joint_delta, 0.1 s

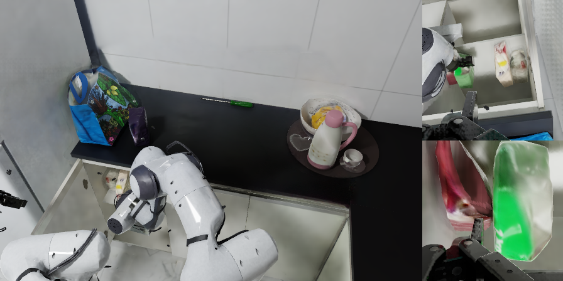R joints 34 74 11 -88 -116 124 151, 566 148 -297, 81 -19 -56, 22 98 -1, 74. L joints 11 -77 57 -163 33 112 47, 206 451 166, 44 -17 -88, 34 94 -1, 88. Camera -384 -193 1058, 70 5 -71, 6 -100 0

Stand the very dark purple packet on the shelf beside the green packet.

R484470533446491468509501
